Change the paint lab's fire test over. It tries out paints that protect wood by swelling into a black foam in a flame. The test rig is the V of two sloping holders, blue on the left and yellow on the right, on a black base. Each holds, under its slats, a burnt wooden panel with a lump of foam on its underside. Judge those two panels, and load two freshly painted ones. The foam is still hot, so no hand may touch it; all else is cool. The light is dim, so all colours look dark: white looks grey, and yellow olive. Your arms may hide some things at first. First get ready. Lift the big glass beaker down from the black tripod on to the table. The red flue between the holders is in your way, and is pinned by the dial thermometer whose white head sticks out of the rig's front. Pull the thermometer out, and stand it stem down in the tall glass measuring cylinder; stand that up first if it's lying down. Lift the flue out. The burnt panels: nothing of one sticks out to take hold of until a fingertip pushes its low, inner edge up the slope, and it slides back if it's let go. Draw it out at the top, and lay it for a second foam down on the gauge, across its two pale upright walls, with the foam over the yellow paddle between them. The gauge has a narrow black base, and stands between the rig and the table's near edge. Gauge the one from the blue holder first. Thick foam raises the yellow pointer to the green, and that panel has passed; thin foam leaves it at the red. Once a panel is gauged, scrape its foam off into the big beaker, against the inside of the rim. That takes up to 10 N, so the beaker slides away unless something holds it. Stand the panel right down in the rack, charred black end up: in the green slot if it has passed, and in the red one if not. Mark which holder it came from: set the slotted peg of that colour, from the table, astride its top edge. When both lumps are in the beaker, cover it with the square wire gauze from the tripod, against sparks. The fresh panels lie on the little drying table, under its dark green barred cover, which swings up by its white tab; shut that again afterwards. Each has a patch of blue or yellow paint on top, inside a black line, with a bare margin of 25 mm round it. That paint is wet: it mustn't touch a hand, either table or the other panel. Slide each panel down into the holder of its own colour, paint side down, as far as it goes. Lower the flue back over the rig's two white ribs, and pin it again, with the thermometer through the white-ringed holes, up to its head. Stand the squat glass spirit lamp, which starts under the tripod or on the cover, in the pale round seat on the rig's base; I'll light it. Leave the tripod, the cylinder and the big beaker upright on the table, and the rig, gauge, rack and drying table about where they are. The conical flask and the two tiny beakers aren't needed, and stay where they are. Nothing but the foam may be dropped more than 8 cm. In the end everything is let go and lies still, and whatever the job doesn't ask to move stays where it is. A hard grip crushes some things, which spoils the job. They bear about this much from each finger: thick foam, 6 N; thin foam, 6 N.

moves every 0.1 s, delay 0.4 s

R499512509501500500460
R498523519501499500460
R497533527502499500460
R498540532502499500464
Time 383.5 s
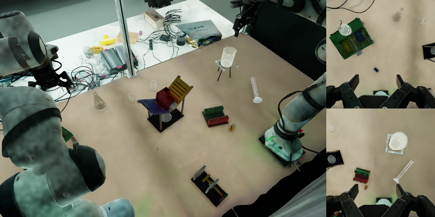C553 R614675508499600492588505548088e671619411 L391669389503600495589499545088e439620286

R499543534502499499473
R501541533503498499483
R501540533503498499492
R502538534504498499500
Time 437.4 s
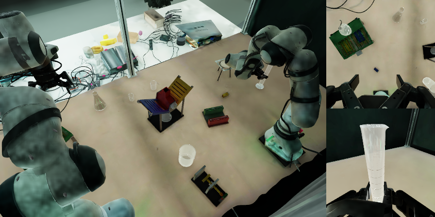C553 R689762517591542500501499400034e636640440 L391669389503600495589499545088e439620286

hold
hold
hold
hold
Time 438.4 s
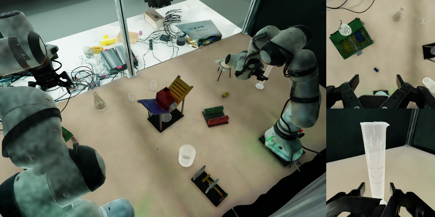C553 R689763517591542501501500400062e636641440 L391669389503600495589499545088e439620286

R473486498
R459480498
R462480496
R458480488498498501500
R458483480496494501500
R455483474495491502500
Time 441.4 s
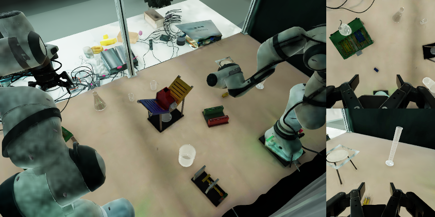C553 R622748487563557553570488430062e654622412 L391669389503600495589499545088e439620286

R474489477495486499500
R472490477494485499500
R465490474494483500500
R474492478495487500500
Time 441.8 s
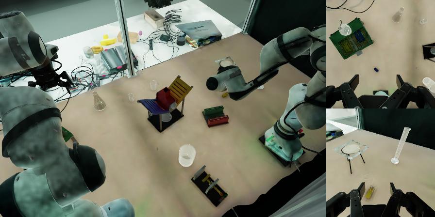C553 R612746481555559559579487440062e657621410 L391669389503600495589499545088e439620286

R473491478495486500500
R470491477494485499500
R464490474494482500500
R473491479495486499500
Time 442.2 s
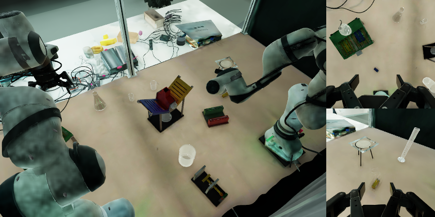C553 R603744475546562564586486452062e659621408 L391669389503600495589499545088e439620286

R471490479495486499500
R468489478495485499500
R461488475495483500500
R469490480496487499500
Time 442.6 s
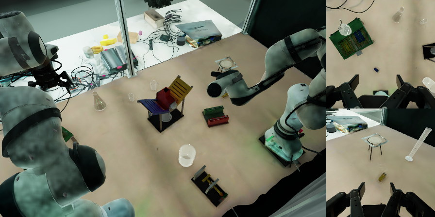C553 R594742469535565567593486465062e661620407 L391669389503600495589499545088e439620286

R468490479496486499500
R466490478496485499500
R460489475495483500500
R469490481496487499500
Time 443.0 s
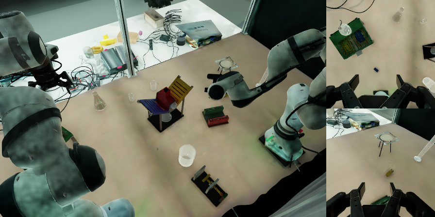C553 R584740463525568569597486479062e663620406 L391669389503600495589499545088e439620286

R468489480496486499500
R466490478496485499500
R460489474496483500500
R469491480497487499500
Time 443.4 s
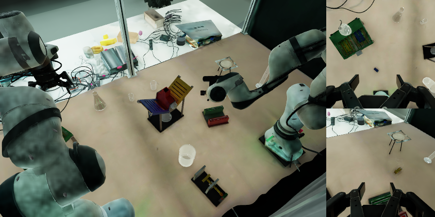C553 R575738457514571569599487493062e663620405 L391669389503600495589499545088e439620286

R468491480497486499500
R465491478497485499500
R459491475496483499500
R468493480497487499500
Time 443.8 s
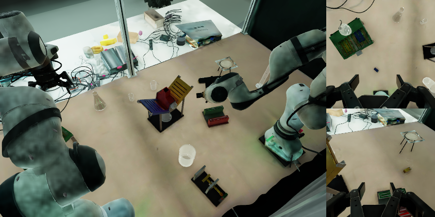C553 R565736451503574567599489507062e663620405 L391669389503600495589499545088e439620286

R467493479497487499500
R463495478497486498500
R457495474496483499500
R466498479497487498500
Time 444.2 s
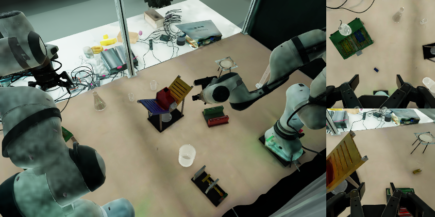C553 R555733445492576564597492521062e663620404 L391669389503600495589499545088e439620286

R465499478497487498500
R462499476496486498500
R459498473496485498500
R466500477496489498500
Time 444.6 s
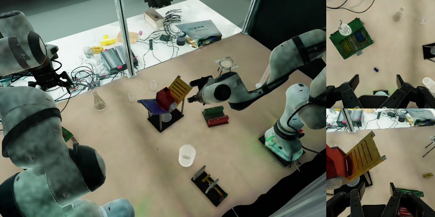C553 R546730440481578560593495536062e662620404 L391669389503600495589499545088e439620286

R469501479497490497500
R472502481497491497500
R473503482497492497500
R476503483497493497500
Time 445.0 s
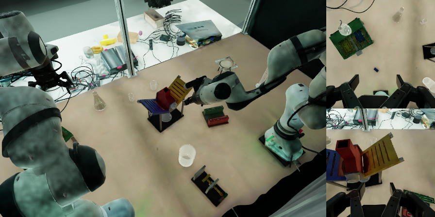C553 R537728434472579555587498549062e660620404 L391669389503600495589499545088e439620286

R479504485497494497500
R482504487497495497500
R484504488497495497500
R485505488497496498500
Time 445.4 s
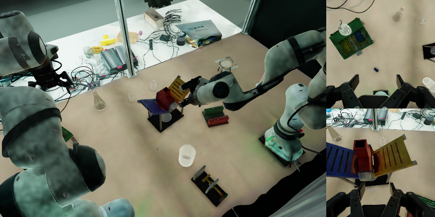C553 R530727430467579551583499556062e657621403 L391669389503600495589499545088e439620286

R485505489498496498500
R485505489498496497500
R488505491498497497500
R490506492498498497500
